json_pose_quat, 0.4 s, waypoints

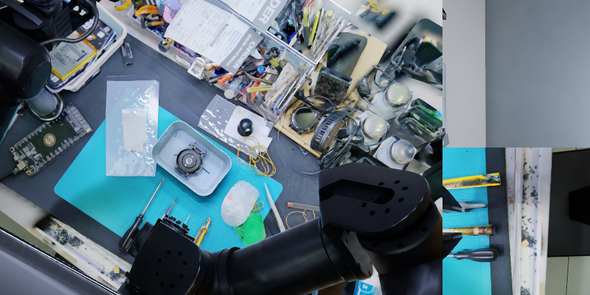R 151 -6 63, 0 13 -99, 6 99 13, 24. L 558 228 230, 94 -15 -30, -15 -99 2, 107. Camera 214 -90 1010, 14 8 -99, 49 -87 0
{"right": {"position": [0.151, -0.006, 0.063], "rotation": [0.000, -0.032, -0.997, -0.065], "gripper": 0.024}, "left": {"position": [0.558, 0.228, 0.230], "rotation": [0.054, 0.805, -0.056, 0.588], "gripper": 0.107}}

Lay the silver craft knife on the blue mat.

{"right": {"position": [0.172, -0.157, 0.064], "rotation": [0.001, -0.263, -0.965, -0.008], "gripper": 0.018}}
